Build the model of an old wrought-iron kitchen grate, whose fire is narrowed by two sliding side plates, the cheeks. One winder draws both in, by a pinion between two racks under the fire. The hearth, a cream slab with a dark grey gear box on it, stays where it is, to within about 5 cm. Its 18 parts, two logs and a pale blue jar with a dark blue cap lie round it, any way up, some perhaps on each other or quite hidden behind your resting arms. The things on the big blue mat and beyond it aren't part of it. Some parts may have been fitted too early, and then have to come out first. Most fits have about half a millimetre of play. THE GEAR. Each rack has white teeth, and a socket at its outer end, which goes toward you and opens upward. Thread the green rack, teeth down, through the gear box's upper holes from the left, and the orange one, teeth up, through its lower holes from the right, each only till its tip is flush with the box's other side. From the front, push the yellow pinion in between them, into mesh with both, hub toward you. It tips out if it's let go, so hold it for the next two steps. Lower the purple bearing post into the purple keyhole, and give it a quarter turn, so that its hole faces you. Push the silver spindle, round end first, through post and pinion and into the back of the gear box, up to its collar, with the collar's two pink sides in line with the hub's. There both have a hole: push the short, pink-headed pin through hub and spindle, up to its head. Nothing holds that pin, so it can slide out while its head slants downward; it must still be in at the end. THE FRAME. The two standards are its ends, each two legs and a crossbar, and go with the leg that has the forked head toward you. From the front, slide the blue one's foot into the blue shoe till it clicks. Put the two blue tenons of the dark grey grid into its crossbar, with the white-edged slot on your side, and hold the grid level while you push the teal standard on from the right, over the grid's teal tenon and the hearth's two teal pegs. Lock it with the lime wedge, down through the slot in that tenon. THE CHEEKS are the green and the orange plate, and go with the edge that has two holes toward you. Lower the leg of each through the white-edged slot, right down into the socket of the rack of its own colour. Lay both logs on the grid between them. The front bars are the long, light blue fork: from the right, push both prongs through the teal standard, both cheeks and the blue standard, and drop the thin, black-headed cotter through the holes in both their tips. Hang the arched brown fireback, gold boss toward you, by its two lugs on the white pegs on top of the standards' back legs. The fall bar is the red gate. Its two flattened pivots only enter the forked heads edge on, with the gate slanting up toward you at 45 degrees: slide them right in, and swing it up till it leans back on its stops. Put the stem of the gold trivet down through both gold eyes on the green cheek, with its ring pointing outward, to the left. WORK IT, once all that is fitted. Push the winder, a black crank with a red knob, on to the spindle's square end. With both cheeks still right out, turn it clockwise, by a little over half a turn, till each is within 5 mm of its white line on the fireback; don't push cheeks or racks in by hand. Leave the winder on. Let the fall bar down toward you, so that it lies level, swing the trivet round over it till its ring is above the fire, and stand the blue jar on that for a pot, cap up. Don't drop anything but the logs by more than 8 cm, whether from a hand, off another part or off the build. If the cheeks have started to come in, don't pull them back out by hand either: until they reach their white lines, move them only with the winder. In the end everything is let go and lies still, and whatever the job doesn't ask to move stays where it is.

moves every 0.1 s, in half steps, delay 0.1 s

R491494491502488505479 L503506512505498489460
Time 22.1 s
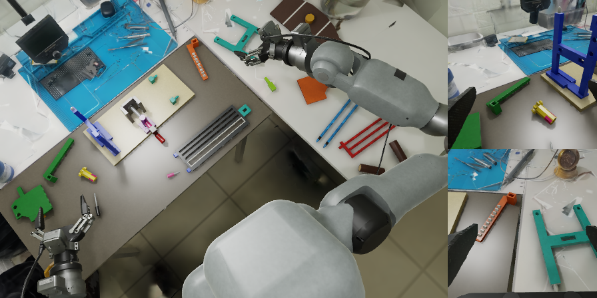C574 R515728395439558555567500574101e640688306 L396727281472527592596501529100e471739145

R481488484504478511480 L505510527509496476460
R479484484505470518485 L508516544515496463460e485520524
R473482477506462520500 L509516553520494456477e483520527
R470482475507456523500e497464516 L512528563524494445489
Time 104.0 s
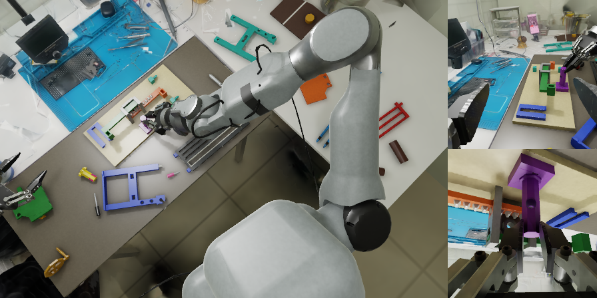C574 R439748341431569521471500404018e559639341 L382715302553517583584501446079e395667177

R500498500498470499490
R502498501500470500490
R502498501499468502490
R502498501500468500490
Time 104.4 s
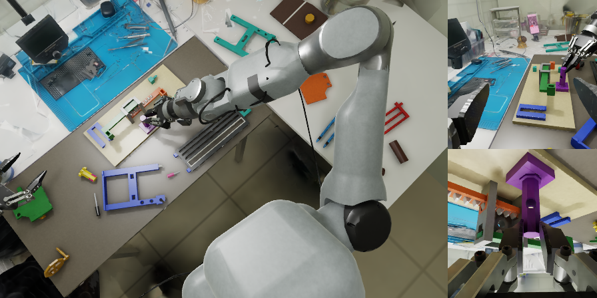C574 R439748341428569504494500400018e563639341 L382715302553517583584501446079e395667177

R499498502500470500490e495492496
R499498502500470500490
R500498500500470500490
R499498502500470500490
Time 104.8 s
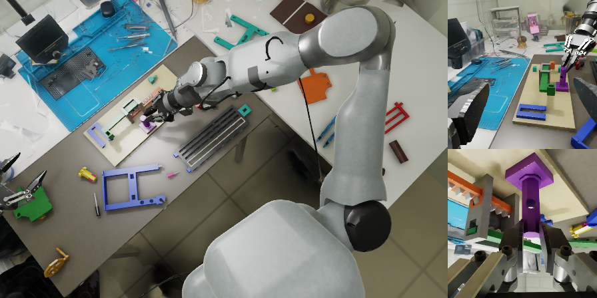C574 R440748341429569488517500402018e563638341 L382715302553517583584501446079e395667177

R499498502498470499490
R499498502498470499490
R502498501500468500490
R502498501500468500490
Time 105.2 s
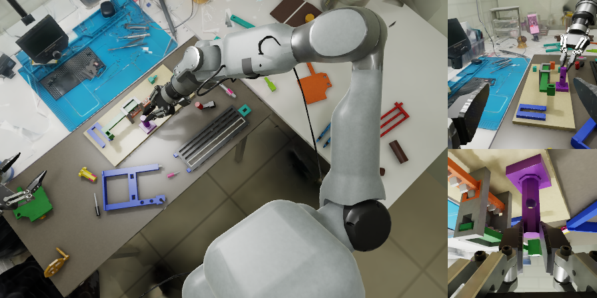C574 R440748341433569472539500408018e559640342 L382715302553517583584501446079e395667177

R502498501500470500490
R500498500500470500490
R500498500498468499490
R499498502498472499490
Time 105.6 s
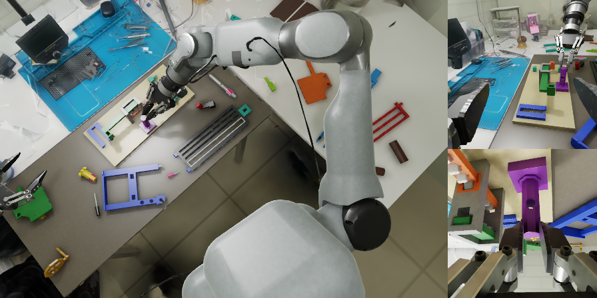C574 R440748341441569457559501419018e553643343 L382715302553517583584501446079e395667177

R500498500500476500490e463510498
R500498500501484498490e473506496
R500500500501490498490
hold
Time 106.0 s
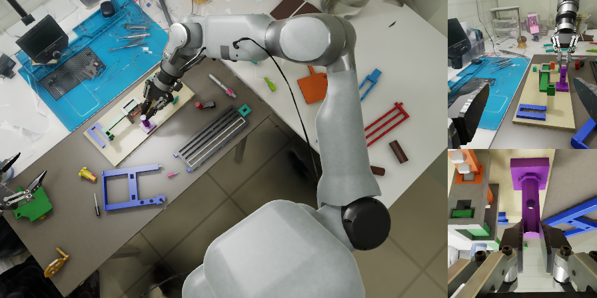C574 R440748341449569449571500429018e547646343 L382715302553517583584501446079e395667177

hold
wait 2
R499496497
R499490497
R499486497
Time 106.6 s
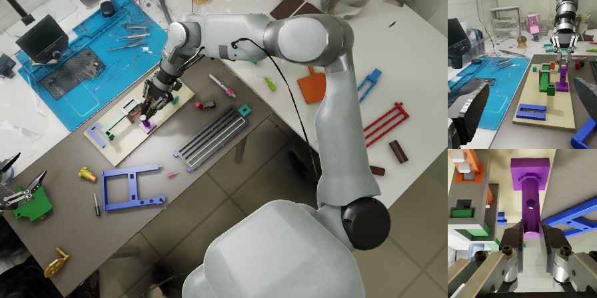C574 R440748341449569449571500430018e547646343 L382715302553517583584501446079e395667177

R498482499
R499484497
R499484497
R501484498
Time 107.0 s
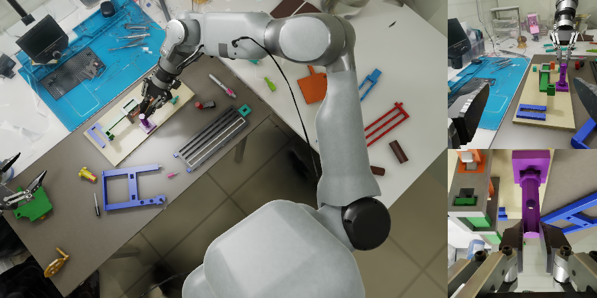C574 R440745341450569449572500430018e547645342 L382715302553517583584501446079e395667177

R500482500
R500488500
R502494501
hold
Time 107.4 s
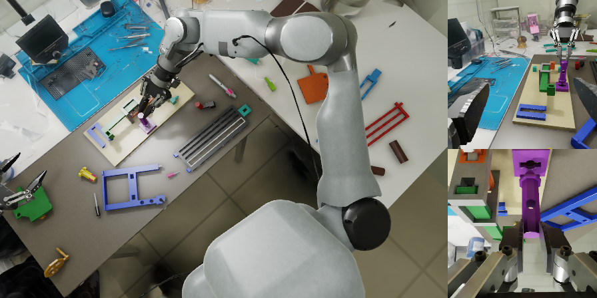C574 R440743341450569448572500430018e548644342 L382715302553517583584501446079e395667177

hold
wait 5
R515498509 L504510497502504514490
R532496517 L507520494503508526490
R548492529 L513526491505510537493
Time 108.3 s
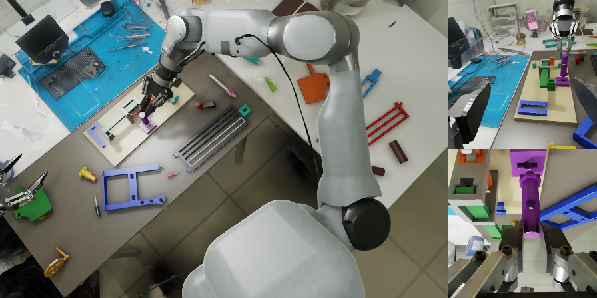C574 R442742342449569448572500430018e550643342 L383717302554520582583507444074e395667176

R556490531 L517534488507512547500
R554490532 L521538483509516557500
R550492530 L524546482510518564500
R537494524 L527542484511518567500
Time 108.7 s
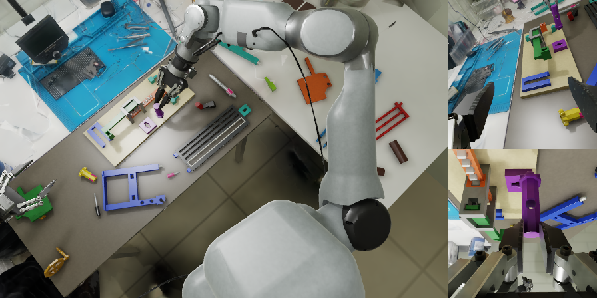C574 R452740348449569448572500430018e557642343 L385727298550538578567540437070e397667172

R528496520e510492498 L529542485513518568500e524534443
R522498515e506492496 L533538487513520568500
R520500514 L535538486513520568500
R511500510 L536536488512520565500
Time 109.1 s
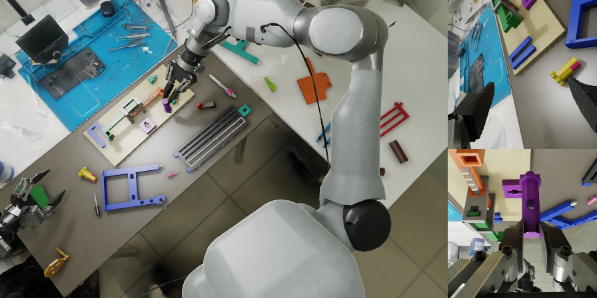C574 R458739351450569448572500430018e560641342 L389739294534557575527570434070e402673161

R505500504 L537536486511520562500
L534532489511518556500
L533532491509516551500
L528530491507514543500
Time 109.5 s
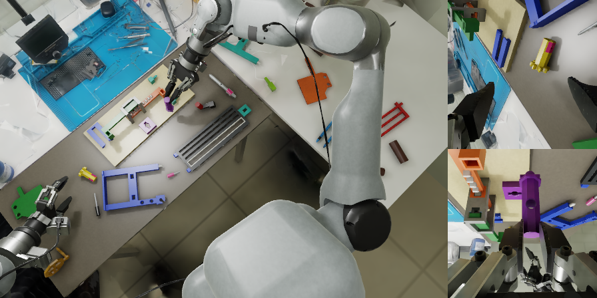C574 R459738351449569448572500430018e561641342 L392748291515564576483577439070e409681151

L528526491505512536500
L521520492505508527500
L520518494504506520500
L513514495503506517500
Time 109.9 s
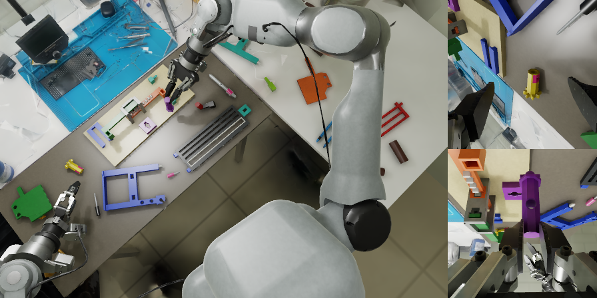C574 R459739351450569448572500430018e561641342 L395753289504563577459572443070e414686146

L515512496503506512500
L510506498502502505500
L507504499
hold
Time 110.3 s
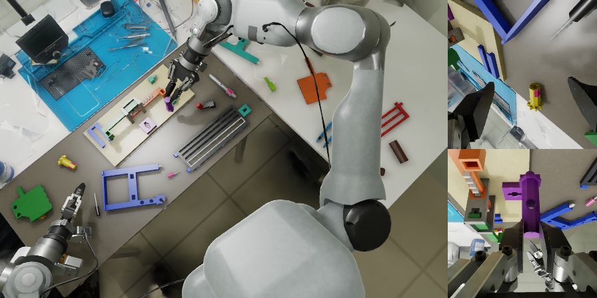C574 R459739351450569448572500430018e561641342 L397754288502562578453569446070e415687144

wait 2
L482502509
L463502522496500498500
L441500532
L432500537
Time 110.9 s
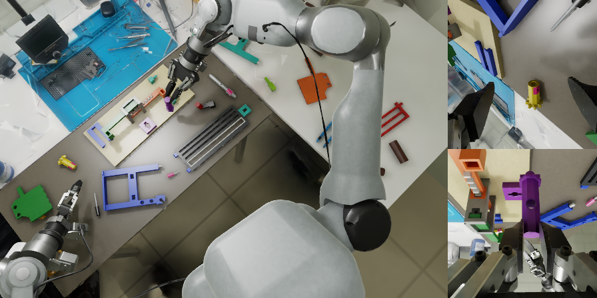C574 R459739352450569448572500430018e561641342 L393754292503563578453569445070e411683148

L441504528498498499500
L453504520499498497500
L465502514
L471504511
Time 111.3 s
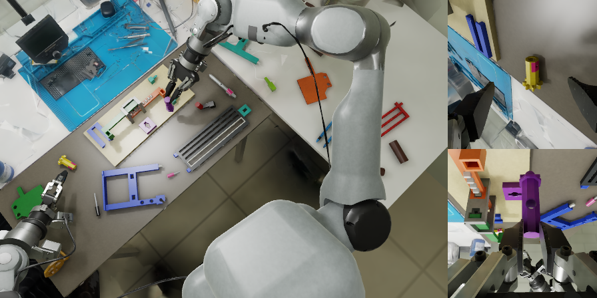C574 R459739352450569448572500430018e561641342 L383754298503563578454570445070e404676157

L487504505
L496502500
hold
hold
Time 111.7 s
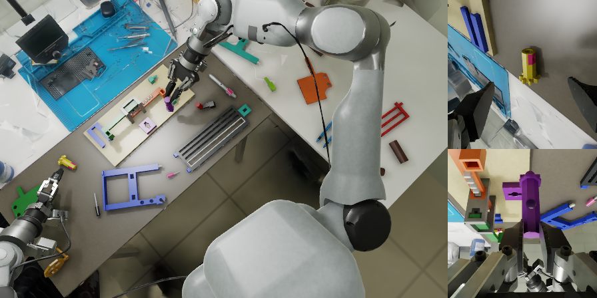C574 R459739352450569448572500430018e561641342 L381754299503563578454570445070e402674160

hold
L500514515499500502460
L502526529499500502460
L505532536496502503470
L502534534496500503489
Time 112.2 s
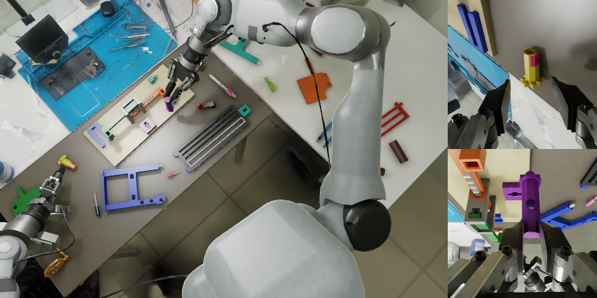C574 R459739352450569448572500430018e561641342 L381757303502563578454569445035e399670166

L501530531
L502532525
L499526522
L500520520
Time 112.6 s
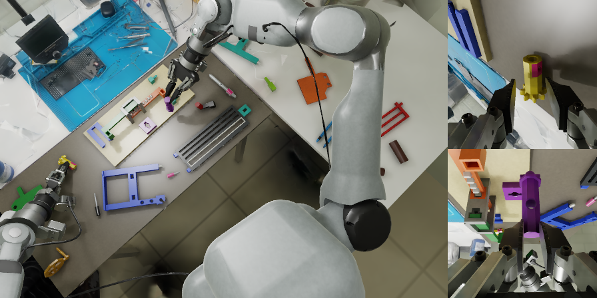C574 R459739352450569448572500430018e561641342 L381763309502564577453569444029e395666176

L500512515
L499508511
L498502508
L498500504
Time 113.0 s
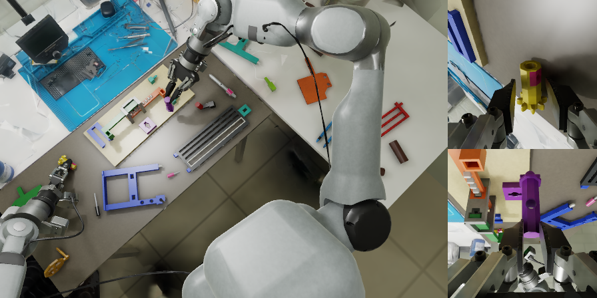C574 R459739352450569448572500430018e561641342 L381766312502564577453568444029e394665181

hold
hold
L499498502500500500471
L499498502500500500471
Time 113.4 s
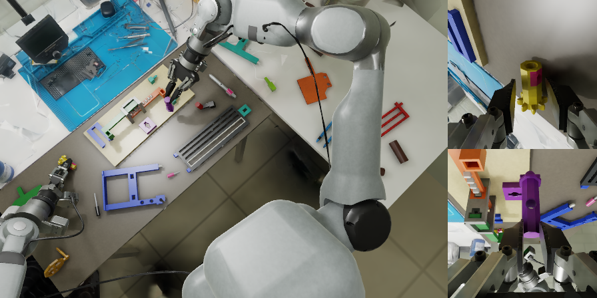C574 R459739352450569448572500430018e561641342 L381766312502564577453568444024e394665181

L499498502500500500482
L499498502500500500482
L499498502500500500482
L502500501
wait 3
L501478498
L501458498
L528442502503504499490
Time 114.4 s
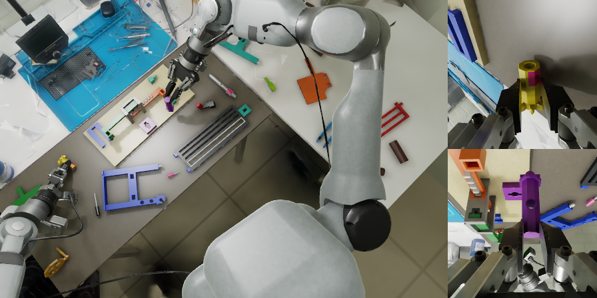C574 R459739352450569448572500430018e561641342 L381763311502565576453568443018e394665179

L557442500501510498490
L590452500496516498490
L607458503496518500490
L620466503496520494490
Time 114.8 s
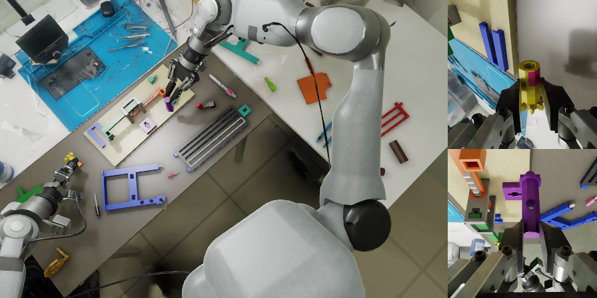C574 R459739352450569448572500430018e561641342 L394754311507567574450567445018e396665174

L620472503497520488490
L615486509498518481490
L615496518496518476490
L595510547495514482490
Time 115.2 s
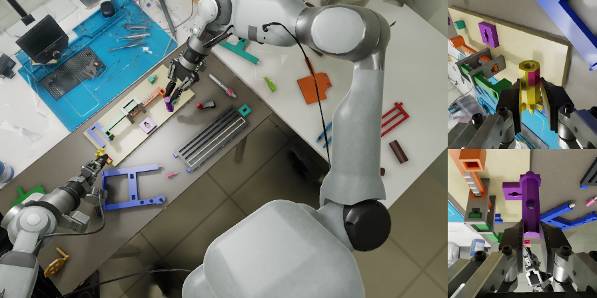C574 R459739352450569448572500430018e561641342 L418750313525567570451571450018e395662179

L574516574498510490490
L553516584498506499490
L539516582499502506490
L532510574501500507490
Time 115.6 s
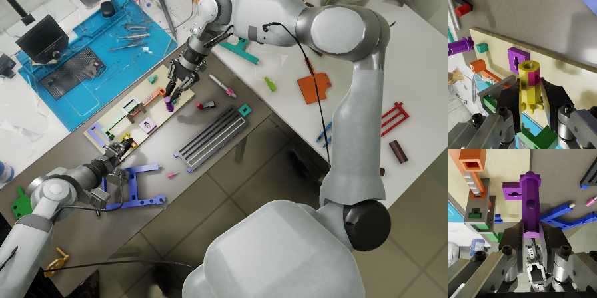C574 R459739352450569448572500430018e561641342 L433752327533566568452573452018e392657199

L528512564
L518510550
L510506540501502503490
L507504532
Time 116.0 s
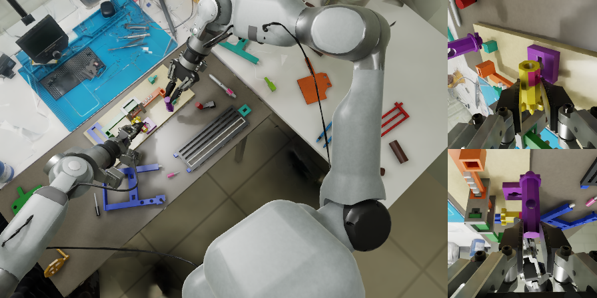C574 R459739352450569448572500430018e561641342 L439754339531567567450572452018e392655214

L507502528
L504500515
L499498506
L496498503
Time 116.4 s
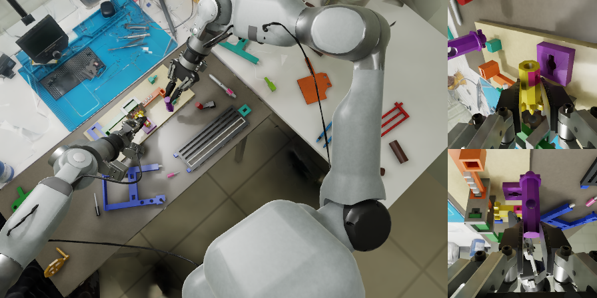C574 R459739352450569448572500430018e561641342 L440754343531567567449572453018e393656219

L496498503
L496500503
hold
hold
hold
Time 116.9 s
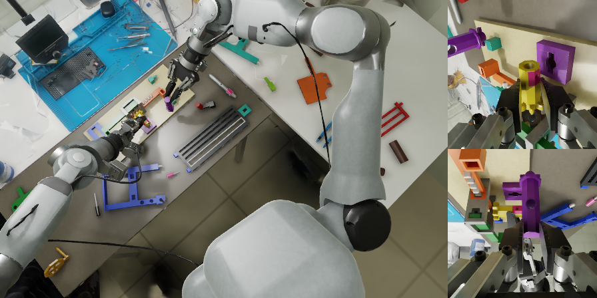C574 R459739352450569448572500430018e561641342 L440754343531567568449572452018e393656219

L496500505499498502490
L492500507
L491500509
L489500508
L490500507
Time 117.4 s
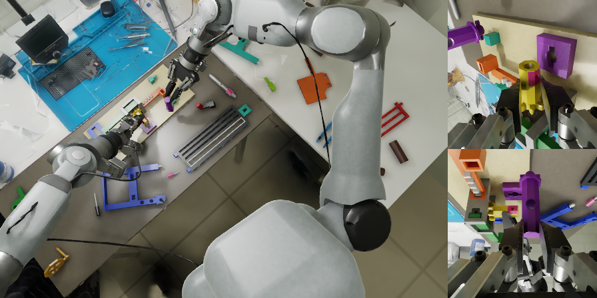C574 R459739352450569448572500430018e561641342 L438754345530567568449571452018e393655220

L492500507
L495500506
L496500505
L496500505
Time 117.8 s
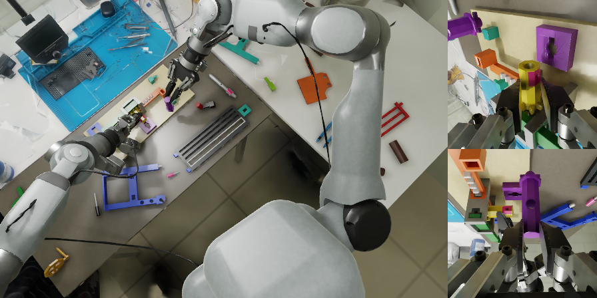C574 R459739352450569448572500430018e561641342 L437754346530567568449571452018e393655221

L496500505
L496500503
L497500501
L499500502
